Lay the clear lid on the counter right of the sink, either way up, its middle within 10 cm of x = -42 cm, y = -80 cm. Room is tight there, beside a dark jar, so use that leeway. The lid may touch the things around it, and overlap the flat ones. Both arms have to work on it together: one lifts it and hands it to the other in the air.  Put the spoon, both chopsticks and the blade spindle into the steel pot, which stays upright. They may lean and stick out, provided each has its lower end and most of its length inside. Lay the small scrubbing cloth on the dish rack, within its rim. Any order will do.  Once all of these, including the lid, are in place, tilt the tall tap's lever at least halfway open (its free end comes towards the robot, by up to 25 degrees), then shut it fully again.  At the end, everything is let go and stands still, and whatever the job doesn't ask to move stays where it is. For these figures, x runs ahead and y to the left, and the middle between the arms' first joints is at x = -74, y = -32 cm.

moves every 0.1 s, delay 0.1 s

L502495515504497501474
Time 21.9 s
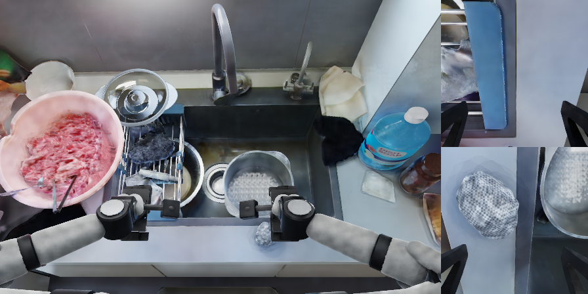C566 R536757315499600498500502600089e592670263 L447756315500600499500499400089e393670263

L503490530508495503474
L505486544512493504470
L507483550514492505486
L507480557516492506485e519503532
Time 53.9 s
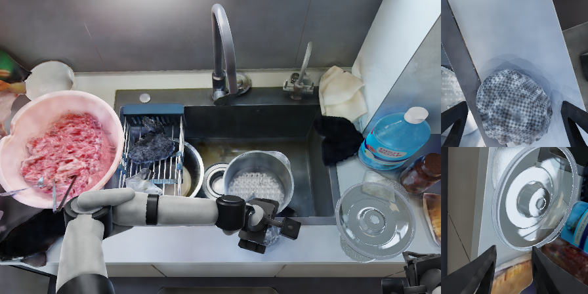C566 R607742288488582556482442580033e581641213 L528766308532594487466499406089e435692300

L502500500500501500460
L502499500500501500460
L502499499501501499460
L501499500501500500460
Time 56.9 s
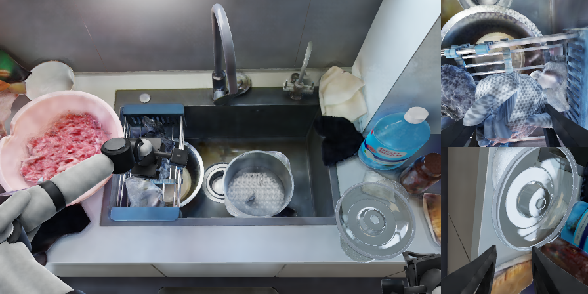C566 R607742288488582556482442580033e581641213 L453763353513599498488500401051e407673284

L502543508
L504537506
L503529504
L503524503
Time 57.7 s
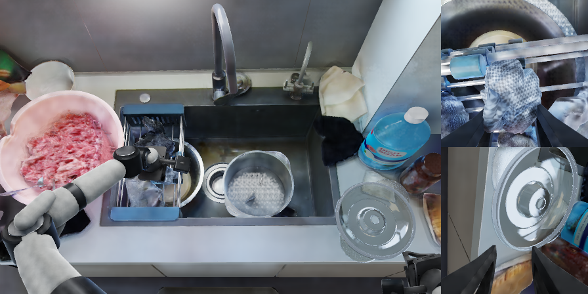C566 R607742288488582556482442580033e581641213 L454783356514599498487500401037e411686289

L498504498499499500464
L499503498
L499503498
L499503498
L499503498
L499503498
L499503498
L499503498
L499503498
L499503498
L499503498
L499503498
L500503498
L499502498
L499502498
L499502498
L500502498
L500502499
L500502498
L500502499
L500502499
L500502498
L500502499
L499502498
L499502498
L500502499
L501502498
L500502499
L500502499
L500502499
L500502498
L500502498
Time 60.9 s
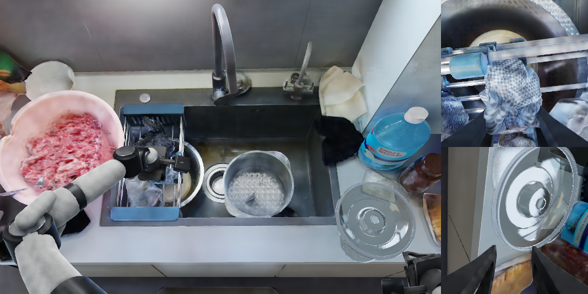C566 R607742288488582556482442580033e581641213 L453784356514599498488500401032e411687289

L500502498
L500502498
L500502498
L500501499
L500502498
L500502499
L500501499
L500502498
L500502498
L500501498
L501502498
L501502498
L501501498
L501501498
L501502498500500500540
L500502498500500500540
L500502498499501500540
L501502498499501500522
L502501497499501500509
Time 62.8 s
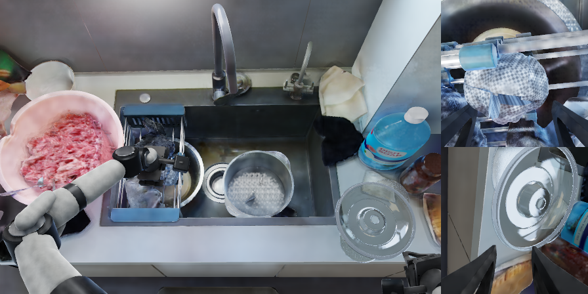C566 R607742288488582556482442580033e581641213 L453784357514599500488501401076e411687289

L501501496
L500502495
L499502496
L499502496
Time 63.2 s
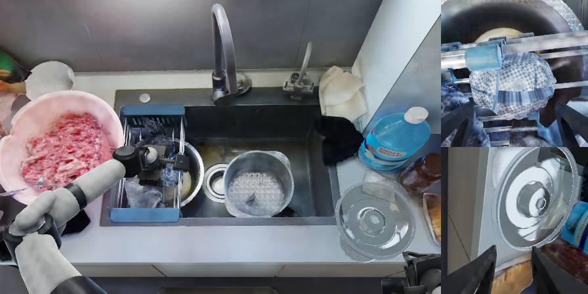C566 R607742288488582556482442580033e581641213 L453784357514599500488502401078e411686289

L500491495498500500491
L501480494498500500491
L502461494499500500476
L500447498501500500482
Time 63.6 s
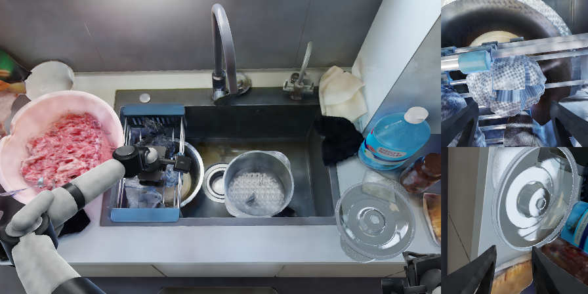C566 R607742288488582556482442580033e581641213 L455779353514599496487498401060e410682287

L499435502502500500476
L497430501503499501486
L496428497503496501493
L494429493502493501500
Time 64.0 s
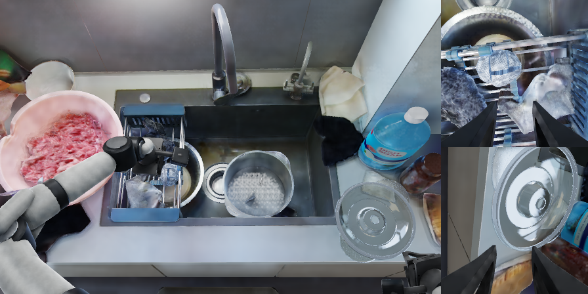C566 R607742288488582556482442580033e581641213 L455755350514599497489498401034e406668281

L486432490502488501500
L482433488502483502500
L477436486502479502500
L476438486503478502500
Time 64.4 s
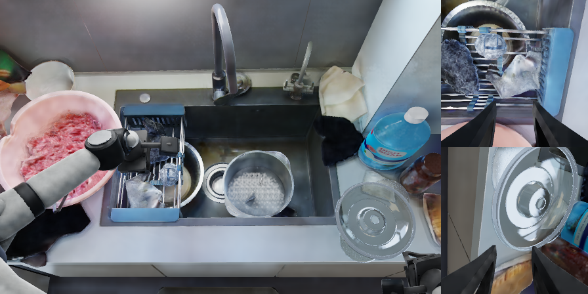C566 R607742288488582556482442580033e581641213 L449732343513599498512497401035e402655271

L465451486502479502500
L456461487502480502500
L447476489502480501500
L441485491502482501500
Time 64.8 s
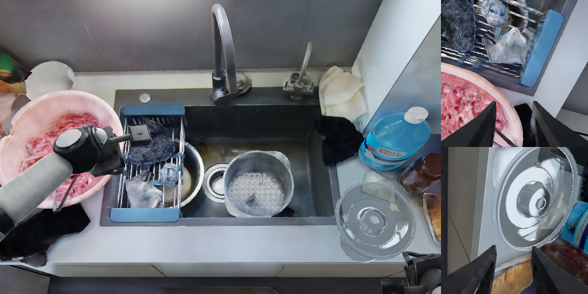C566 R607742288488582556482442580033e581641213 L432718337510599502539497408035e399647259

L438491492501483502500
L435494491501483502500
L435494491501483502500
L433495490501482501500
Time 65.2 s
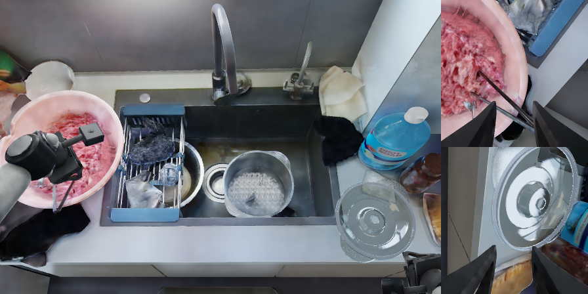C566 R607742288488582556482442580033e581641213 L408717333508600503560498420035e397646249

L434496489501483501500
L436496490501484502500
L438497492501486502500
L439498493501489501500
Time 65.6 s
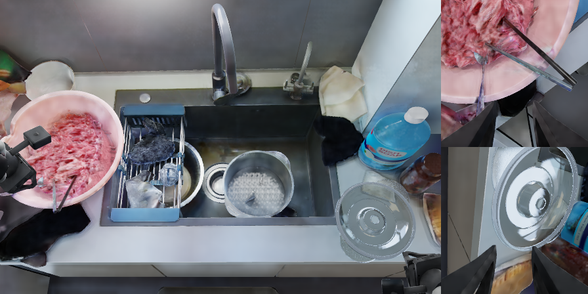C566 R607742288488582556482442580033e581641213 L382718328505600504577498436035e395646244

L448501494501493501500
L456503496501496501500
L477500500
L493496502
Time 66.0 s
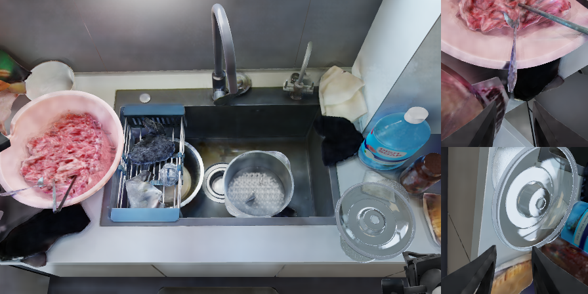C566 R607742288488582556482442580033e581641213 L363721324504600504582499443035e394648244

L502494505
L501493505
L501493505
L501493505
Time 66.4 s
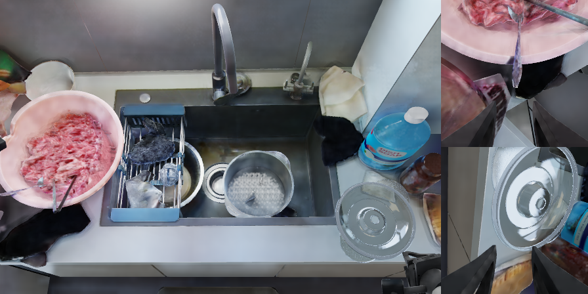C566 R607742288488582556482442580033e581641213 L364721325504600504582499443035e394648244

L500495503
L500496503
L500497502
L500498501
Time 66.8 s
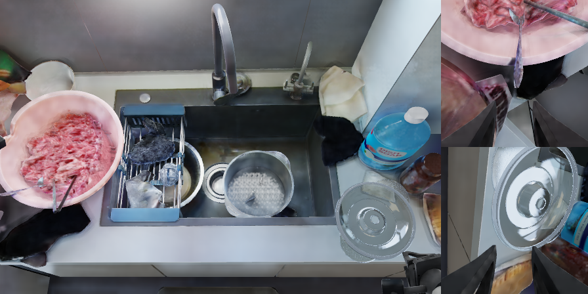C566 R607742288488582556482442580033e581641213 L364720325504600505582499442035e394648244

hold
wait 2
L502509501502504498500
L504517502505507497500
L504529500504505496500
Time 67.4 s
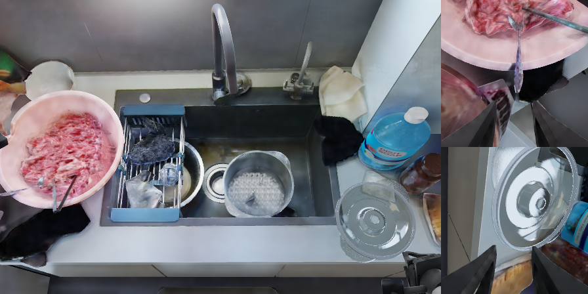C566 R607742288488582556482442580033e581641213 L366721328507599509577501436035e394648244

L502536497502503497500
L502536497
L502532498499500499500
L501523499
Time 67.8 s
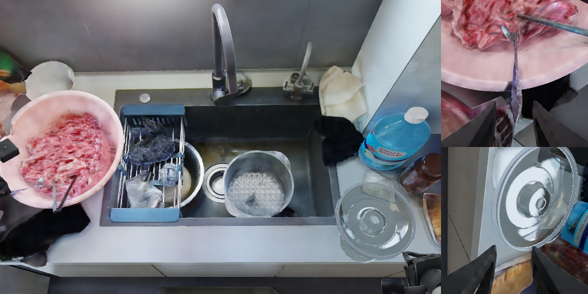C566 R607742288488582556482442580033e581641213 L367733328509599511575500434035e393650245

L502518500
L500511498
L499507497
L499505498500499499466
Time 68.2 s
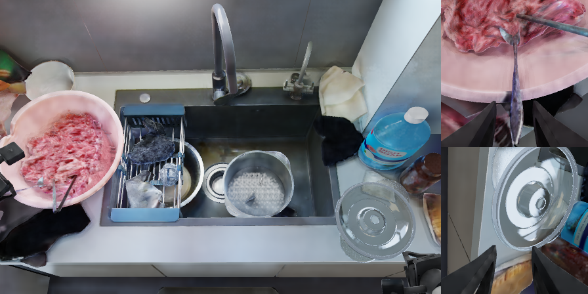C566 R607742288488582556482442580033e581641213 L367736328510599511575500433035e393652246

L499505498500499499466
L498505497499499500480
L498504497
L499503497
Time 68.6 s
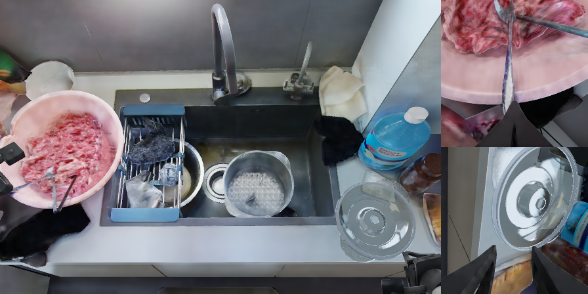C566 R607742288488582556482442580033e581641213 L367736328510599511575500433000e393652247

L499502498
L499502499
hold
hold
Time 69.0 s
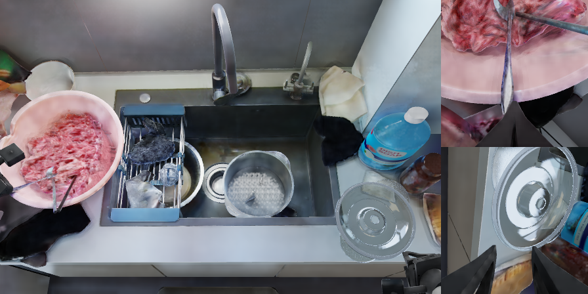C566 R607742288488582556482442580033e581641213 L367737328510599510575499434000e393652247

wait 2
L500492500500500500516
L500484500500501500516
L502478505499502502527
L502476510498502503516
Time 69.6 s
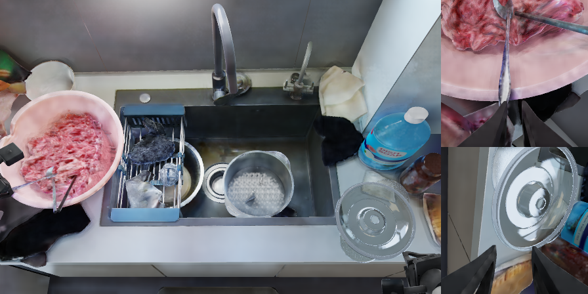C566 R607742288488582556482442580033e581641213 L367734327509599509575499434021e393651247

L506480516498503503509
L510485520497504503500
L506492512498503502500
L503494506
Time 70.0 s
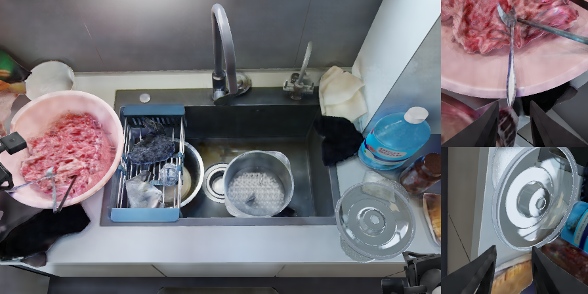C566 R607742288488582556482442580033e581641213 L370730333506600504572499431029e394651250

L500496501
L499496501
L499496501
L499496501
L500496501
L500497501
L500498501
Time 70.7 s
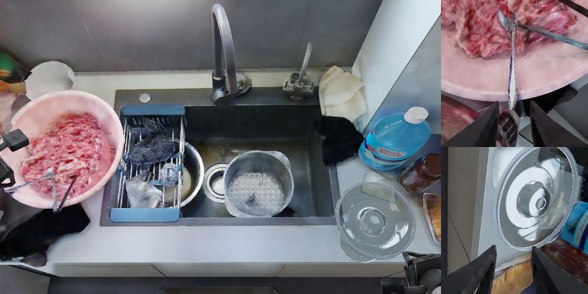C566 R607742288488582556482442580033e581641213 L369729333505600505572499431029e394651250

hold
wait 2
L500508500
L500516501
L500523500
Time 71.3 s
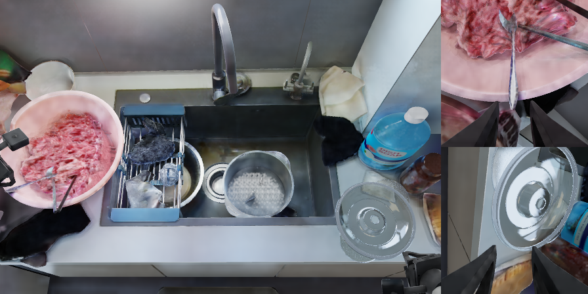C566 R607742288488582556482442580033e581641213 L369730333505600505572500430029e394652251

L500527499
L502525500
L502524500
L501519500
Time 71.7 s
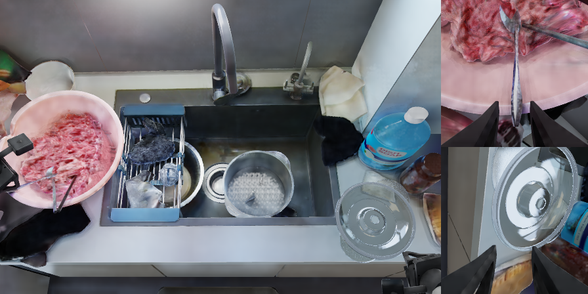C566 R607742288488582556482442580033e581641213 L369737334505600505572500430029e393654253

L502517499
L502511499
L502507499
L501505499499500500471
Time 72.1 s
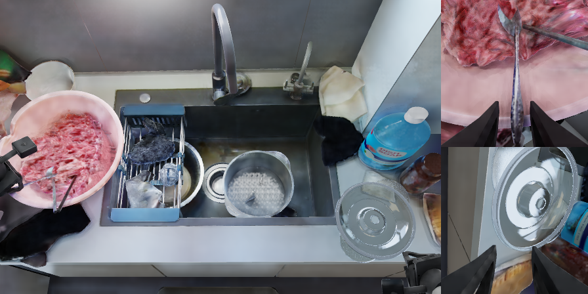C566 R607742288488582556482442580033e581641213 L369740334505600505572500430029e393655254

L501505499499500500471
L501504499499500500485
L500504498
L500504498
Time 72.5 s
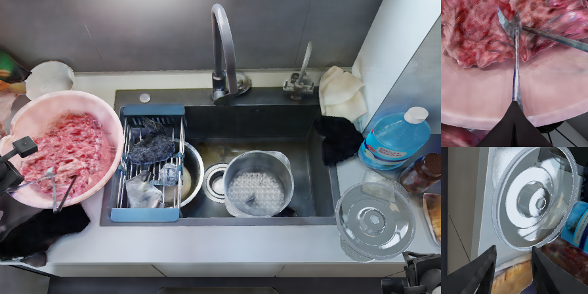C566 R607742288488582556482442580033e581641213 L369741334505600505572500430000e393655254

L500503498
L500502499
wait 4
L500499499500500500514
L500497500500500500513
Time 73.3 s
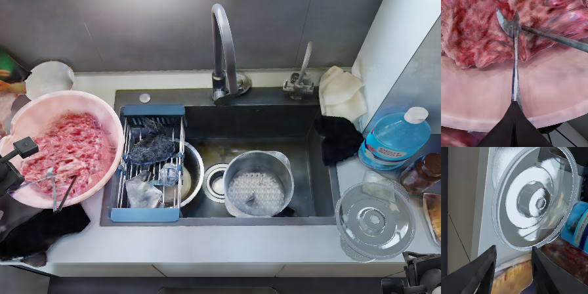C566 R607742288488582556482442580033e581641213 L369741334505600505572500430002e393656255

L502496501499500501525
L504495503498501502516
L505495504497501503509
L505496505498501502500
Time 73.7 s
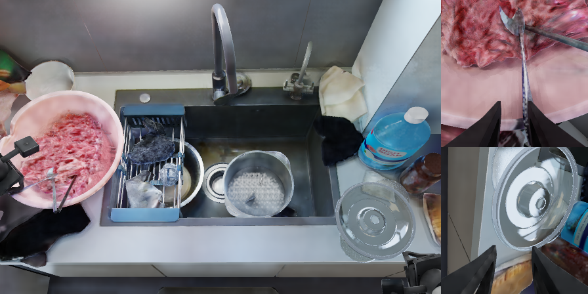C566 R607742288488582556482442580033e581641213 L369741334502600502572500430026e393656255

L504496505
L502494504
L501494502
L501494502
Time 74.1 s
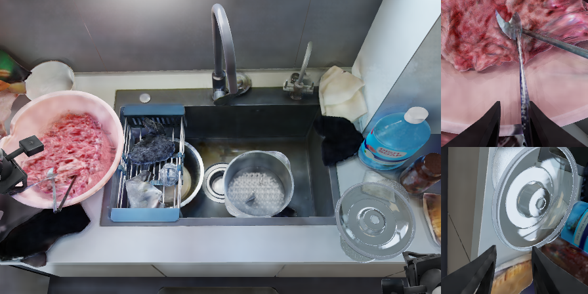C566 R607742288488582556482442580033e581641213 L371742335502600501571499430026e394656257

L500494502
L500493503
L500495502
L500497502
hold
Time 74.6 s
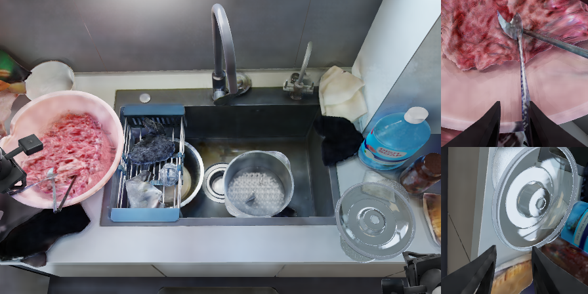C566 R607742288488582556482442580033e581641213 L371741335502600501571500430026e394656256

hold
L503499499500497500509
L506500497500494500509
L508502498500494500505
L506503499500495500500
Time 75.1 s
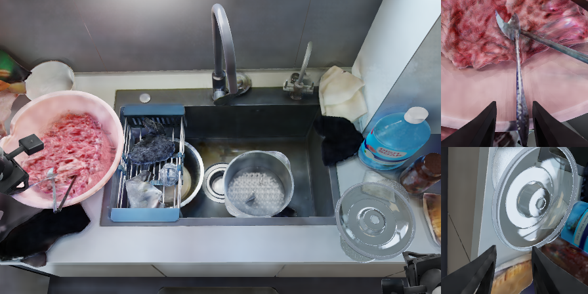C566 R607742288488582556482442580033e581641213 L372740334501600501575499434035e394656256

L503508499500497500500
L503512500
L503516499
L502520498
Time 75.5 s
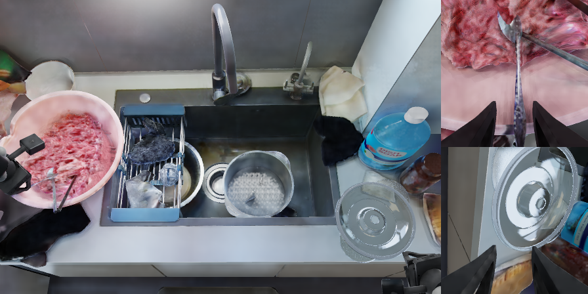C566 R607742288488582556482442580033e581641213 L373742334501600501577500436035e394656257

L502518499
L502516499
L500510500
L500506500
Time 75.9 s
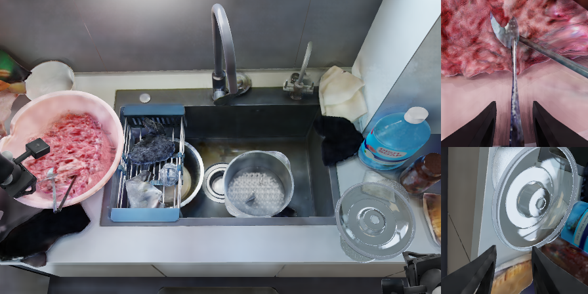C566 R607742288488582556482442580033e581641213 L373747334501600501577500436035e393658258

L501504500500500500466
L501503500500500500466
L501503500500500499480
L501503499500500499490
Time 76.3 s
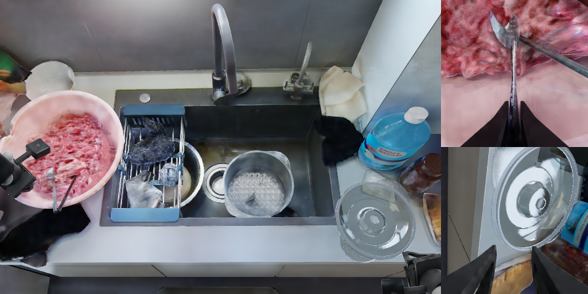C566 R607742288488582556482442580033e581641213 L373747334501600501577500436011e393658258

L501503499500500500490
L500502499500500500490
hold
L499501498
